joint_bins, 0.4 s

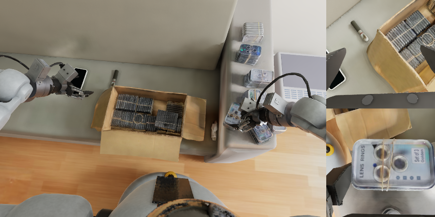R joints -104 -24 44 117 62 -19 -25, 386 -222 282, 21 44 -88, 93 -37 3, 92. L joints 36 3 12 -105 -61 30 31, 448 380 306, 43 -37 -82, -65 -76 1, 97. Camera 116 33 1101, 31 3 -95, 10 -100 0

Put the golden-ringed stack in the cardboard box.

137 127 131 135 135 119 127 133 128 128 128 128 128 128 128 252
